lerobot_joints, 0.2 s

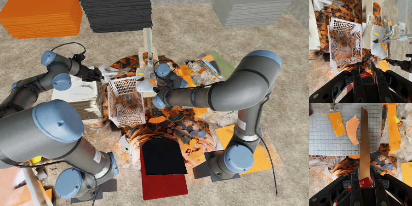R joints -47 -115 -111 -40 82 44, 533 -120 17, 15 -6 -99, -5 -100 5, 30. L joints -71 -97 -110 -60 56 13, 576 281 195, 22 -52 -83, 1 -85 53, 31. Camera -74 17 934, 50 -6 -86, -13 -99 0
{"right_j1.pos": -47.0, "right_j2.pos": -114.5, "right_j3.pos": -111.0, "right_j4.pos": -40.0, "right_j5.pos": 81.8, "right_j6.pos": 44.3, "right_grip.pos": 35, "left_j1.pos": -71.5, "left_j2.pos": -96.8, "left_j3.pos": -109.9, "left_j4.pos": -59.8, "left_j5.pos": 56.0, "left_j6.pos": 12.7, "left_grip.pos": 35}

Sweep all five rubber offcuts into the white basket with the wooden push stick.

{"right_j1.pos": -45.7, "right_j2.pos": -115.2, "right_j3.pos": -109.8, "right_j4.pos": -40.8, "right_j5.pos": 82.0, "right_j6.pos": 45.3, "right_grip.pos": 0, "left_j1.pos": -71.5, "left_j2.pos": -96.8, "left_j3.pos": -109.9, "left_j4.pos": -59.8, "left_j5.pos": 56.0, "left_j6.pos": 12.7, "left_grip.pos": 35}
